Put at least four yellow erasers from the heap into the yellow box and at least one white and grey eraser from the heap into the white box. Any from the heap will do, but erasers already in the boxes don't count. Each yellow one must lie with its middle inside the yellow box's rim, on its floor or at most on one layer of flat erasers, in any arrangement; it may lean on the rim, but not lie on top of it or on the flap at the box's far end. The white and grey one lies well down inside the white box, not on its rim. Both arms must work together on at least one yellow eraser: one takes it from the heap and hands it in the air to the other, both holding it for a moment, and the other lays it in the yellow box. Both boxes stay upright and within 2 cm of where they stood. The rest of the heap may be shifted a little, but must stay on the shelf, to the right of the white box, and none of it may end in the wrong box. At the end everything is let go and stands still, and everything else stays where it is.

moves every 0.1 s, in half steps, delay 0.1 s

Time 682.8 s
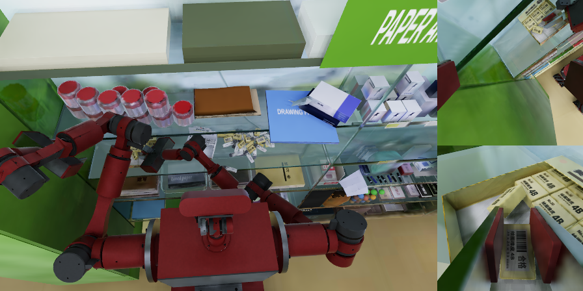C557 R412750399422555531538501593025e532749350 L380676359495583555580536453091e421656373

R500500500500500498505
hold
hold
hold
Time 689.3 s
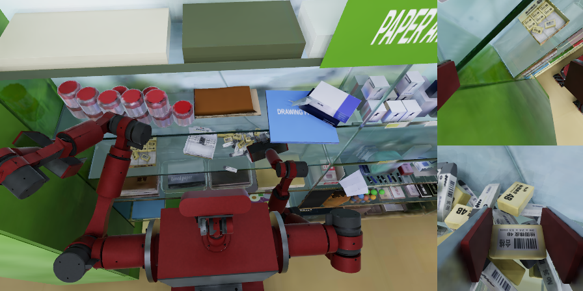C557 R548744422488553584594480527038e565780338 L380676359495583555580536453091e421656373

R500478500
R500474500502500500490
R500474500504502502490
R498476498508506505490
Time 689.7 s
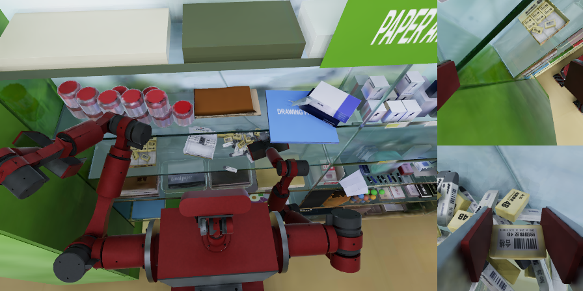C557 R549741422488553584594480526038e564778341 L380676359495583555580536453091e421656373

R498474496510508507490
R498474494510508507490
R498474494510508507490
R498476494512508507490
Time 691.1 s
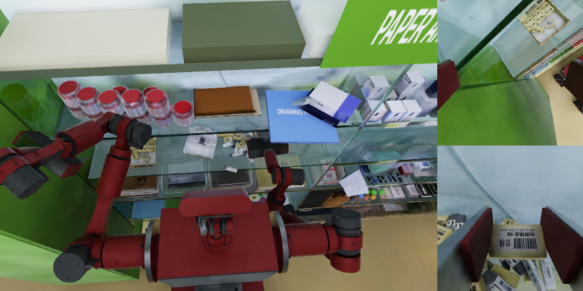C557 R548729420495537593599487510038e559778338 L380676359495583555580536453091e421656373

R410478526506482504490e487488513
R368468531508474505490e481480521
R330464528510468505490e472474526
R296462520510464507490e468468528
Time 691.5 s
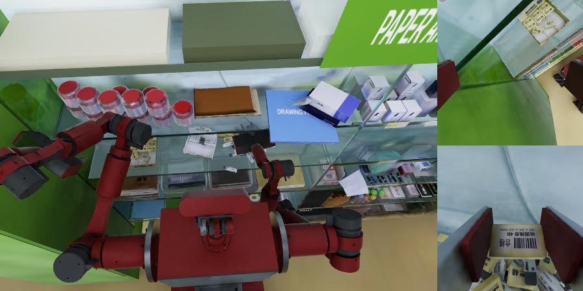C557 R531725425484534593597489521038e557775340 L380676359495583555580536453091e421656373

R273468504508460507490e464462534
R262476486506456506490e464458534
R260490469504456506490e462454533
R267506456500460504490e462452531
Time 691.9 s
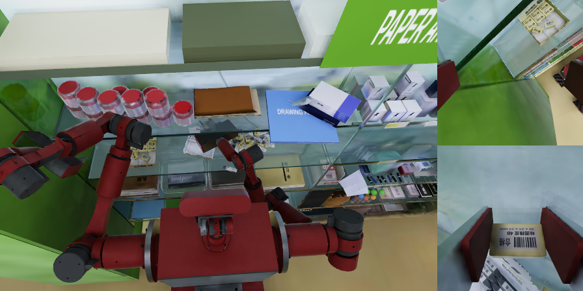C557 R478719425452527584586492551038e549767347 L380676359495583555580536453091e421656373

R283522445496464502490e462450529
R308534443494468502490e466452526
R337546447494474502490e470456522
R367552455494478500490e475460518
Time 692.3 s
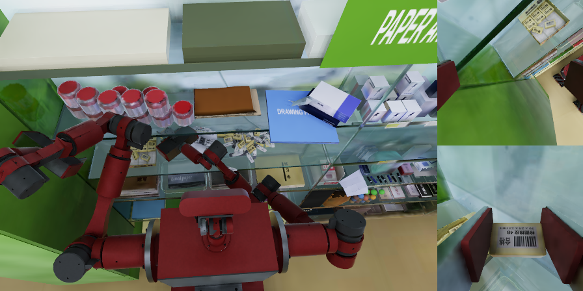C557 R435725414432528568570497571038e542757353 L380676359495583555580536453091e421656373

R396550467494484498490e477464514
R423544479494490500490e481468511
R447532484494494500490e485478509
R472520492e492486505
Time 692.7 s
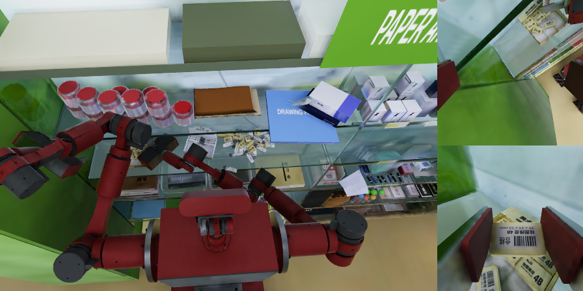C557 R414735408426532559562500578038e538751356 L380676359495583555580536453091e421656373

R490506497e498496502
hold
hold
hold
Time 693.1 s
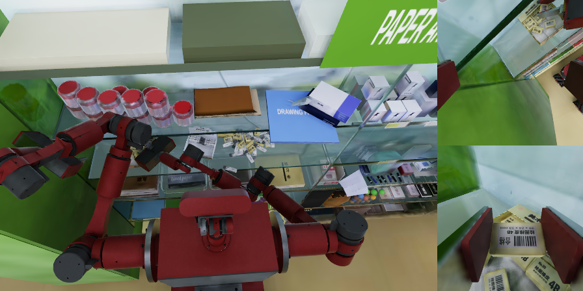C557 R412737407426533558562500579038e536749356 L380676359495583555580536453091e421656373

hold
R500510506498504498490
R499518510496510494490
R497520512494512494490e465502455
R497518512494512494490e460504445
R497524508494512496490
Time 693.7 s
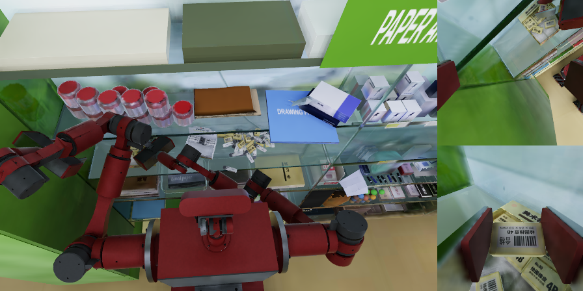C557 R412740409431537562567500574038e532748352 L380676359495583555580536453091e421656373

R498522506494510496490
R500522504496506498490
R500522500e488516465
R500520500e489520461
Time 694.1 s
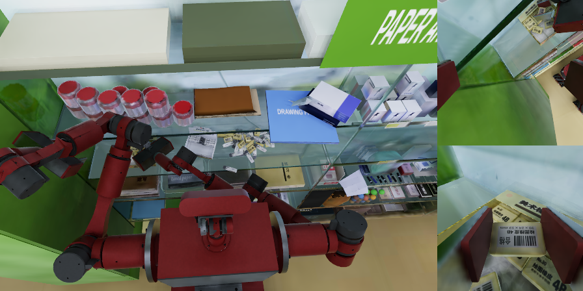C557 R412744411436540565571501570038e528748347 L380676359495583555580536453091e421656373

R498520498
R500510500500500500514
R500502500500500498512
hold
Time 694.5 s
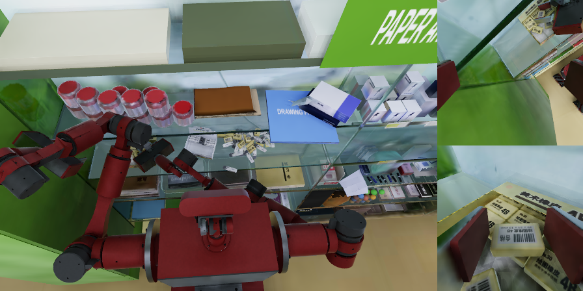C557 R411747411436540565572501570048e527751343 L380676359495583555580536453091e421656373

hold
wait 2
R500490500
R500480500
R502474496502498502500e491502483
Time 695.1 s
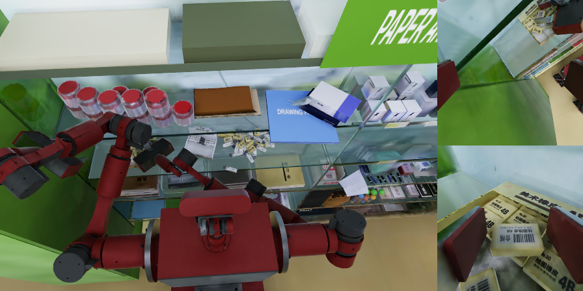C557 R411746411436541565572501570050e527750342 L380676359495583555580536453091e421656373

R506474494e494510477
R509480491504496504500
R511480491506494506500
R515484491504494506500
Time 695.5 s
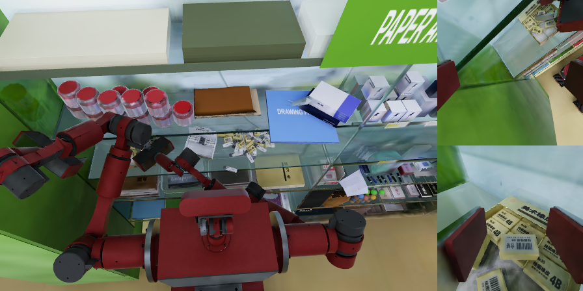C557 R412740409433537564570500572050e527752340 L380676359495583555580536453091e421656373

R515484491504496506500e511522487
R515482489506496506500e511522485
R513482487506494506500
R515484491506494504492
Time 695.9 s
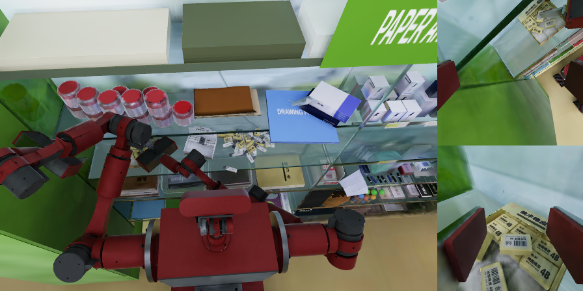C557 R415736407429532563567501574050e529756338 L380676359495583555580536453091e421656373

R515482491504494504492
R508490495
hold
hold
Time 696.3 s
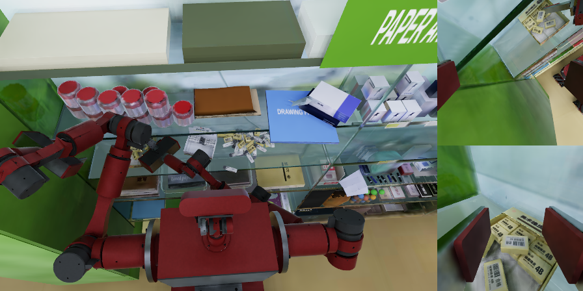C557 R417733405426528562564501577043e532759339 L380676359495583555580536453091e421656373

hold
R506498502498502502500e500502498
R527490510494502504500e504504498
R555482520486502505500e510508501
R582476532479502507500e514510503
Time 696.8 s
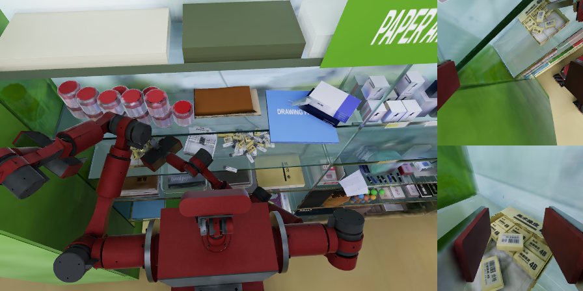C557 R422732406427529561565504576043e533760339 L380676359495583555580536453091e421656373

R608470536477502508500e518514503
R634470537477500510500e524518502
R658470535479498513500e530520502
R676474528481498515500e534522504
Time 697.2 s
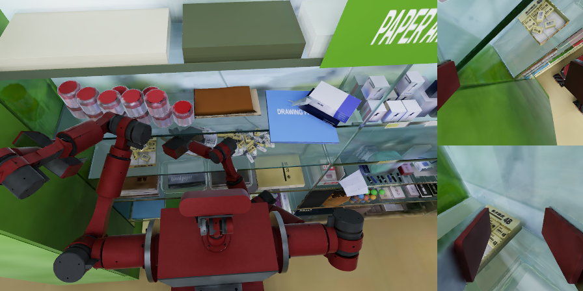C557 R446725414424534556564520574043e537762340 L380676359495583555580536453091e421656373

R691480515487498513500e536524504
R698488502495500510500e538524503
R697498488502500506500e540524503
R690506473506500502500e542522503
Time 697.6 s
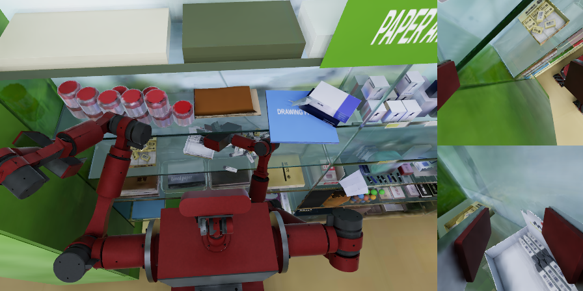C557 R487721416421531553561530573043e545767340 L380676359495583555580536453091e421656373

R675514462508502499500e542522503
R652520454510504495500e538522501
R626524453511504491500e534520498
R597524455511504491500e530516498
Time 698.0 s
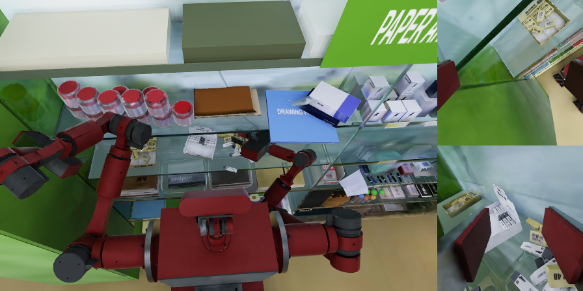C557 R521724408422529556562524575043e553772341 L380676359495583555580536453091e421656373

R569520465509502493500e522512496
R540514479504502494500e512506499
R515504493e506502502
hold
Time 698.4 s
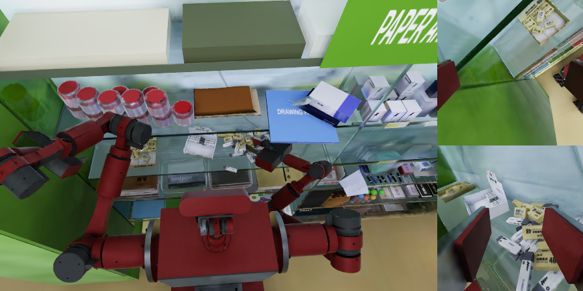C557 R534728402425530559565517574042e557774340 L380676359495583555580536453091e421656373

hold
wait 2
R497508508496498496505
R493516514495496492505
R491518517493498489500
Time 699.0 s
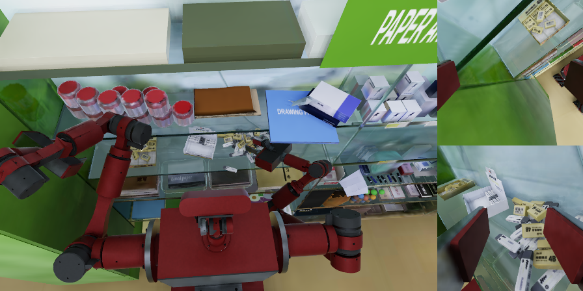C557 R534729402425533557564516575046e557774341 L380676359495583555580536453091e421656373

R491518517493498489500
R493516518495496490500
R493518518495496490500
R493518518493498489500
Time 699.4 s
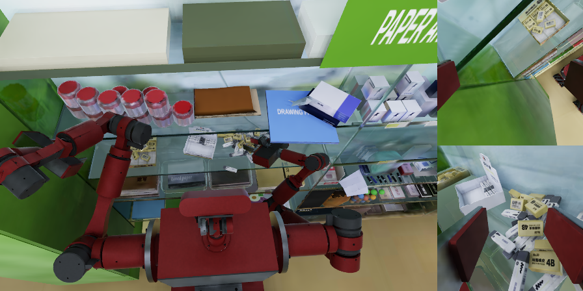C557 R532733406426541554564515576047e559773345 L380676359495583555580536453091e421656373

R493518518493498491500
R493516518495496492500
R491518515495496490500
R491518517495496490500
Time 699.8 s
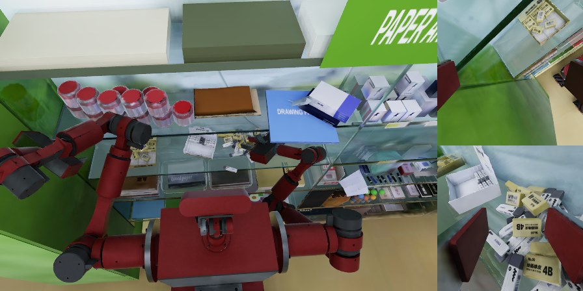C557 R530737410428549550563514576047e561772348 L380676359495583555580536453091e421656373

R493518518493498489500
R493518518493498489500
R493516518495496490500
R493518516495496490500
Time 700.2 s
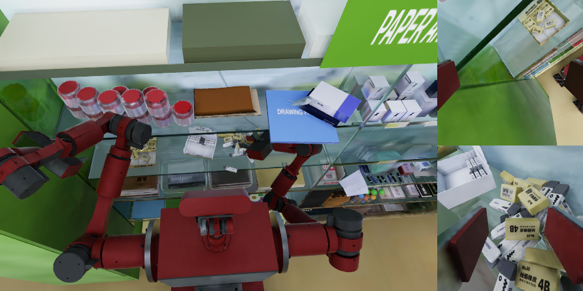C557 R528741413431556546562513577047e562770351 L380676359495583555580536453091e421656373

R491518515495498490500
R489520511496498494500
R489522509
R491518507
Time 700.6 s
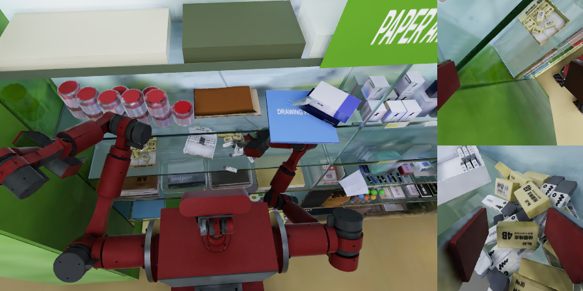C557 R526745416434561543561512578047e563769353 L380676359495583555580536453091e421656373

R492516503
R496508502500500500481
R500502500500500500481
R500500500500500500491
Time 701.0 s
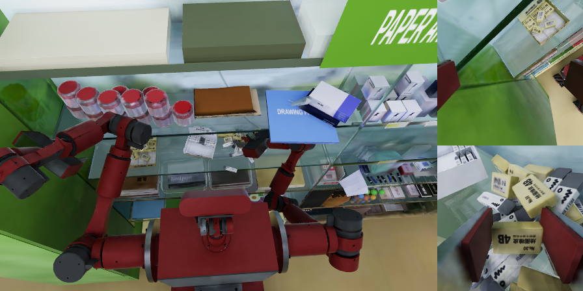C557 R525747417434562543561512578037e563771351 L380676359495583555580536453091e421656373

R500500500500500500492
R500500500500500500493
R500500500500500500493
R500490500
R500480500
R498476500502500502490
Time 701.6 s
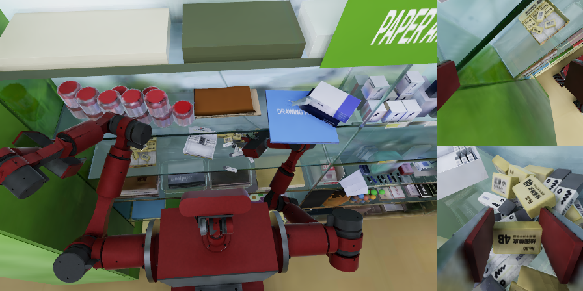C557 R525746417434562543561512578035e563770351 L380676359495583555580536453091e421656373

R498478498504498504490
R498476496507494511504
R496476494511490517500
R497476492513490519500
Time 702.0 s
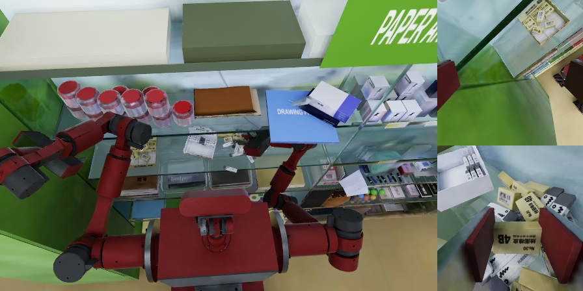C557 R525741416429556543558512580035e562769353 L380676359495583555580536453091e421656373

R497476492513490519500
R497476492513490517500
R497476492511490517500
R498486496505494510500
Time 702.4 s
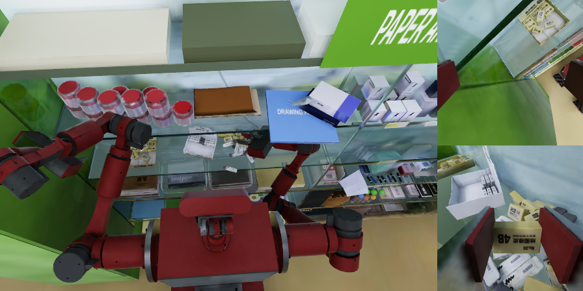C557 R524736415420542542550511586035e562771349 L380676359495583555580536453091e421656373

hold
hold
hold
L500500498500498500500e504500500
L505502492502490500500e512502497
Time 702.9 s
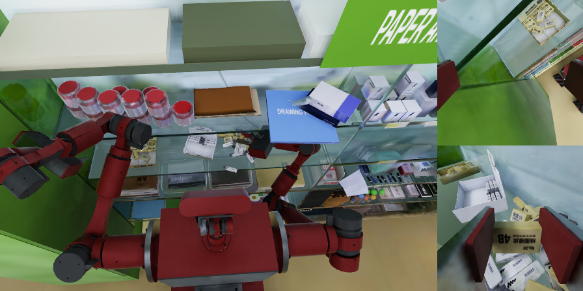C557 R524735414418539541549511587035e561771349 L380676359495583555580536453091e422656372

L509506483504478500500e524506496
L512510475506468500500e539508493
L516514469510462501500e549510489
L519516463514458501500e555514486
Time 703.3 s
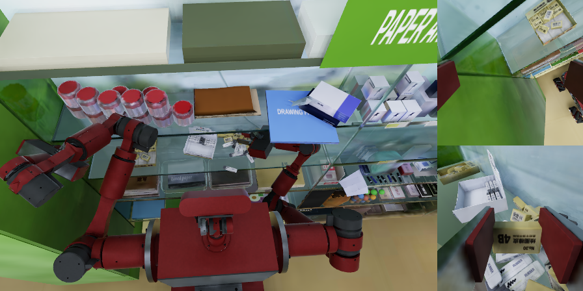C557 R524735414418539541549511587035e561771349 L382677355485581557588537470091e427657371

L519520459518456499500e561516482
L521522459522454498500e568518479
L519524461528454496500e570520475
L518528465530458494500e570522471
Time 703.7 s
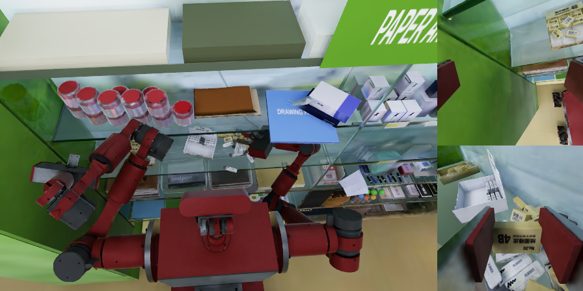C557 R524735414418539541549511587035e561771349 L386682347466573560593537507091e440660367

L516530469533462492500e570522467
L512530473535468490500e567522465
L508528478535472490500e561520464
L507526484531478490500e554522468
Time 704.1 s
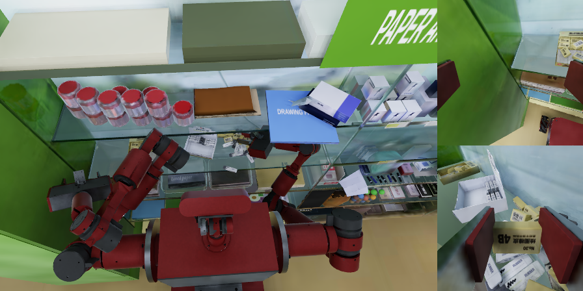C557 R524735414418539541549511587035e561771349 L389688340453560565588524541091e454665361

L505522490527482490500e546520469
L502518494523486490500e538516473
L500514496517492493500e530510478
L500508498510496497500e517504485
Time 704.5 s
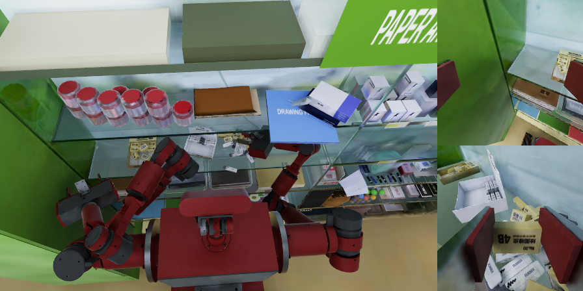C557 R524735414418539541549511587035e561771349 L390692338449551569583509555091e463669355

Le506502494
hold
hold
hold
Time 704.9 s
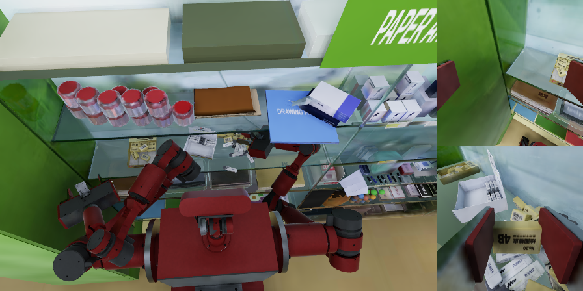C557 R524735414418539541549511587035e561771349 L390693338449549570583506556091e464670354

hold
L500498502e500504502
L500492506502498500500e497516508
L499486514502494502500e497536516
L500480524502494504500e494558524
L504480534502494504500e494572524
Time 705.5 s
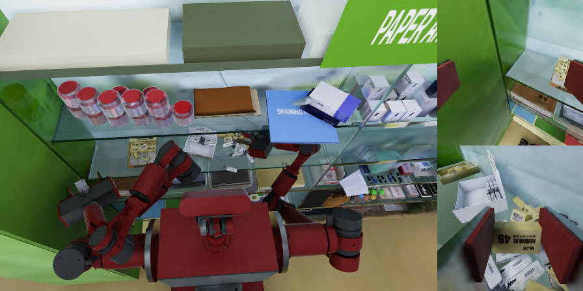C557 R524735414418539541549511587035e561771349 L390692339447548570581505558091e464673355

L511482545502496506500e492586522
L520488556498500506500e493598518
L532498564496504504500e493604510
L543514571494510502500e494612502
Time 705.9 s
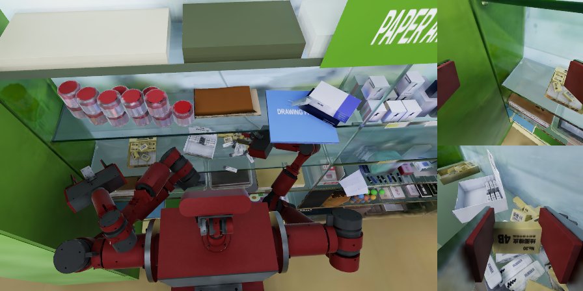C557 R524735414418539541549511587035e561771349 L393687350444545569580507560091e463694360

L555532576490512499500e492616493
L563550573486514497500e493618483
L568568565482516495500e494612476
L572578555480516493500e496604468
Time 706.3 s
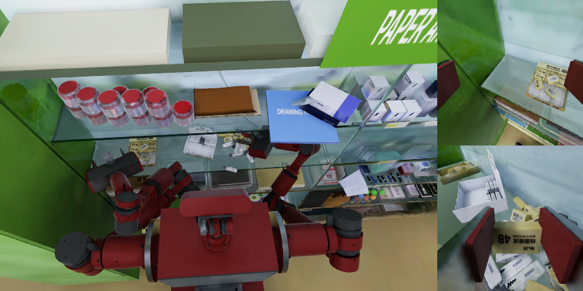C557 R524735414418539541549511587035e561771349 L405695366451551571585509552091e461717358

L569584541479516490500e497592464
L562584526479514490500e499578464
L553574516481510491500e498562466
L539558509484508493500e498546474
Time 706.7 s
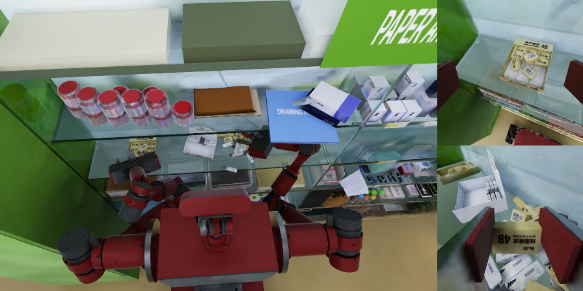C557 R524735414418539541549511587035e561771349 L419711374462564567590509542091e461734352

L522534504490506495500e499526484
L508514501e500510494
L502504500
hold
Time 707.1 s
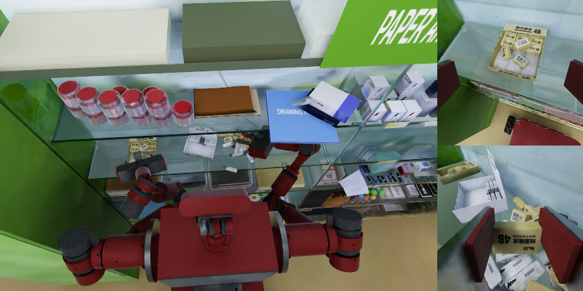C557 R524735414418539541549511587035e561771348 L423717374466568565592509539091e460740349

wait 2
R488500499500498502500e494502494
R454496499499496510500e481504481
R410488496497494520500e461506461
R374482489492492528500e444504446
R349476481488490535500e434500433
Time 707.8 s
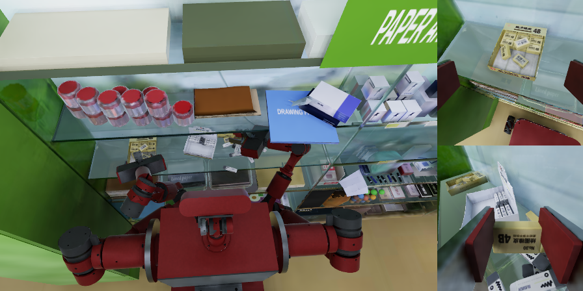C557 R511733414413531538545517588035e555772343 L423717374466568565592509539091e460740348

R334468472483490541500e429496423
R332460464481492543500e427490419
R340456459479494541500e431484419
R357456458477496537500e439480426
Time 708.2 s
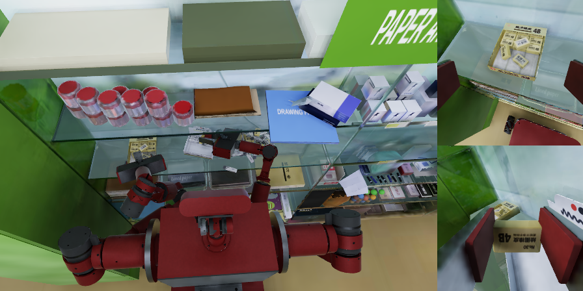C557 R477725408405508530531539587035e541771328 L423717374466568565592509539091e460740348

R380458462478496531500e448478436
R412466468482498523500e461482451
R447480480489500515500e478490468
R480494493496500506500e493496487
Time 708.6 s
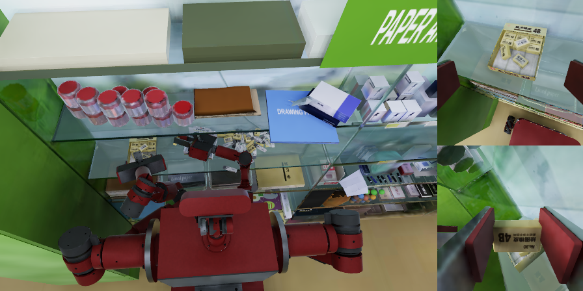C557 R455718401404493529520555581035e532767316 L423717374466568565592509539091e460740348

hold
hold
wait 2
L502500502e500502500
L505500508502504502500e498506498
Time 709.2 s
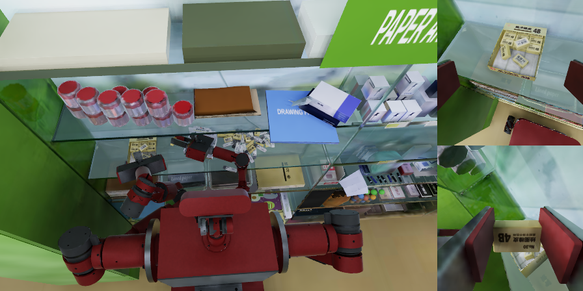C557 R453717401404492528519557580035e531767314 L423717375466568565592509539091e460740348

L509498515504510504500e496510498
L512498523506514504500e494512498
L516500527508518505500e492516495
L522500530508522505500e490520495
